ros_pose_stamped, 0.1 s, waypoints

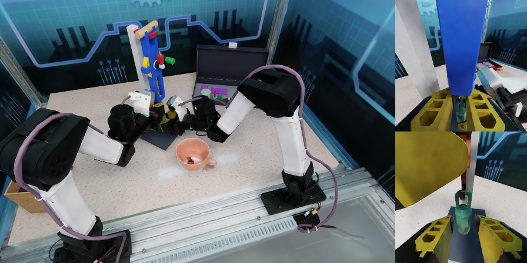R 376 40 93, 57 79 -23, 81 -59 0, 39. L 373 51 177, 77 -64 -6, -64 -77 1, 17. Camera -225 73 694, 64 -17 -75, -26 -96 0
right_pose: {position: {x: 0.3759, y: 0.0399, z: 0.0934}, orientation: {x: -0.701, y: -0.355, z: -0.551, w: 0.281}}
right_gripper: {position: 0.0392}
left_pose: {position: {x: 0.3730, y: 0.0512, z: 0.1767}, orientation: {x: 0.686, y: -0.246, z: 0.643, w: 0.236}}
left_gripper: {position: 0.0175}

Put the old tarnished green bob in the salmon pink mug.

right_pose: {position: {x: 0.3756, y: 0.0401, z: 0.0934}, orientation: {x: -0.703, y: -0.356, z: -0.550, w: 0.278}}
right_gripper: {position: 0.0000}
left_pose: {position: {x: 0.3721, y: 0.0507, z: 0.1767}, orientation: {x: 0.682, y: -0.253, z: 0.644, w: 0.237}}
left_gripper: {position: 0.0000}
